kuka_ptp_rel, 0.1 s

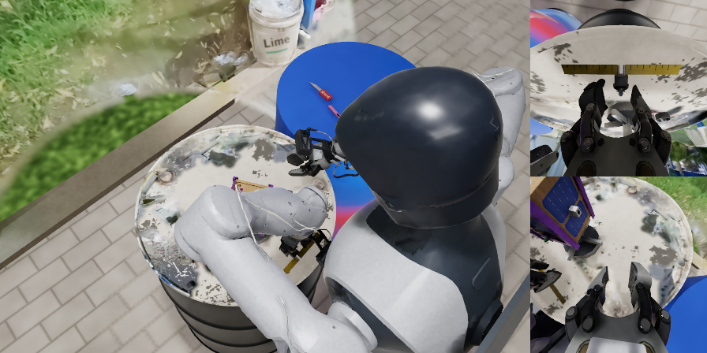R joints 4 -14 -26 -124 -17 5 9, 407 -149 110, 57 63 -53, 73 -68 -2, 36. L joints -27 -91 39 -110 63 -44 -20, 263 2 29, 7 0 -100, -6 100 0, 42. Camera -13 398 1192, 36 -37 -86, -72 -70 0

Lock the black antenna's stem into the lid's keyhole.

L: PTP_REL {A1 -0.05, A2 -0.38, A3 0.36, A4 0.30, A5 -0.17, A6 0.27, A7 0.27}
L: GRIP(0.0)
